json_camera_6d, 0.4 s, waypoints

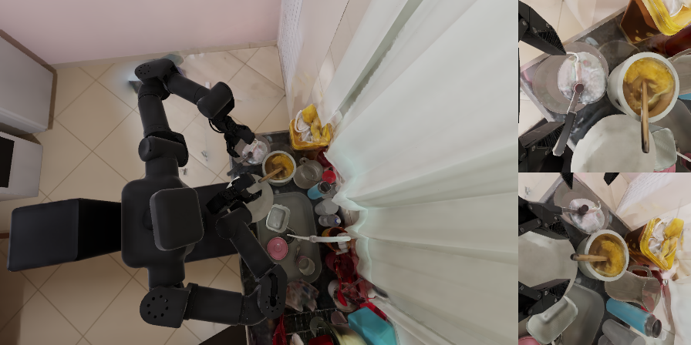R -16 60 936, 48 -20 85, 59 79 -15, 70. L -71 -124 1040, 32 34 88, -49 86 -16, 108. Camera 1223, 0 -22 -98
{"right": {"position": [-0.016, 0.060, 0.936], "rotation": [0.643, -0.580, -0.499, 0.595, 0.789, -0.151], "gripper": 0.070}, "left": {"position": [-0.071, -0.124, 1.040], "rotation": [0.811, 0.387, -0.440, -0.492, 0.856, -0.155], "gripper": 0.108}}

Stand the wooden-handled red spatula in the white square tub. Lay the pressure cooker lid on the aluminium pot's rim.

{"right": {"position": [-0.018, 0.049, 0.934], "rotation": [0.628, -0.598, -0.498, 0.606, 0.777, -0.169], "gripper": 0.070}, "left": {"position": [-0.071, -0.124, 1.040], "rotation": [0.811, 0.385, -0.441, -0.491, 0.857, -0.156], "gripper": 0.108}}
